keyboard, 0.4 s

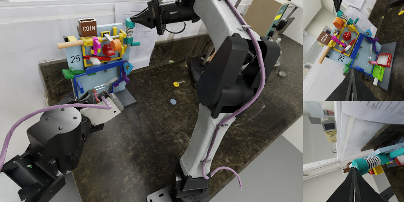R -6 239 544, -88 42 21, 41 91 -10, 0. L -95 354 308, 2 11 99, 57 81 -10, 0. Camera 597, 15 74 66, 98 -20 0

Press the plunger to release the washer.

R> f7 s1 k1
